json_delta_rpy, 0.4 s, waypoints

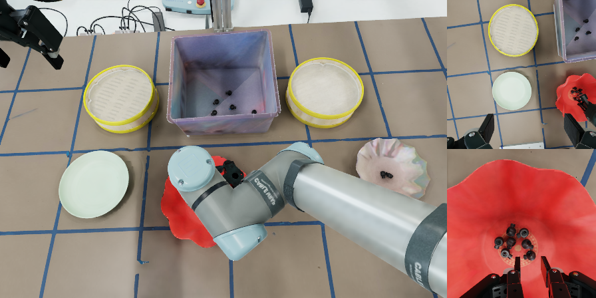R 355 56 47, 0 0 -100, -93 -36 0, 31. L 517 304 428, 0 0 -100, -12 -99 0, 89. Camera 187 -18 791, 41 3 -91, -3 -100 -5

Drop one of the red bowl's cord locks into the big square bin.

{"right": {"position": {"x": -0.8, "y": 0.2, "z": -28.0}, "rotation": {"roll": 0.0, "pitch": 0.0, "yaw": -1.2}}, "left": {"rotation": {"roll": 0.0, "pitch": -0.1, "yaw": 0.1}}}
